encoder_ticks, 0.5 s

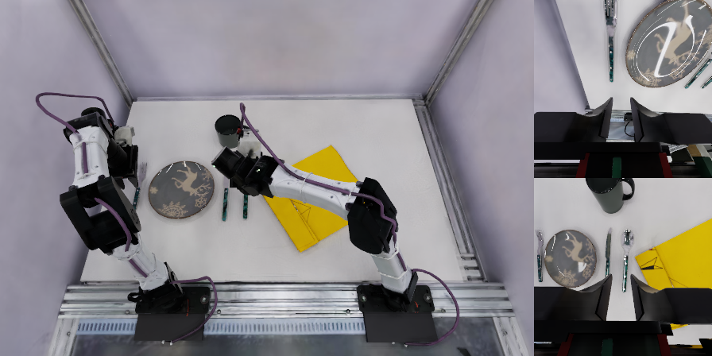R joints 60 120 105 -40 34 49, 321 108 140, 72 13 -68, 6 -99 -13, 37. L joints 24 102 92 -71 3 19, 301 443 142, 15 1 -99, 8 -100 1, 36. Camera -169 26 956, 51 2 -86, 0 -100 -2
2731,3416,3242,1595,2439,2601,37,2325,3210,3090,1241,2085,2267,36

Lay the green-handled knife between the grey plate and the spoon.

2687,3270,3107,1611,2399,2496,37,2325,3210,3090,1241,2085,2267,37
